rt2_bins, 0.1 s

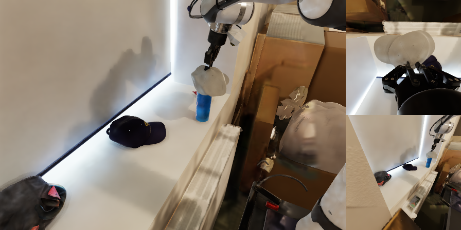R 528 -423 287, 18 0 -98, 0 100 0, 26. Camera 235 472 670, 38 -73 -57, -88 -47 0

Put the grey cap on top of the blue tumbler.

0 128 128 125 128 128 128 254
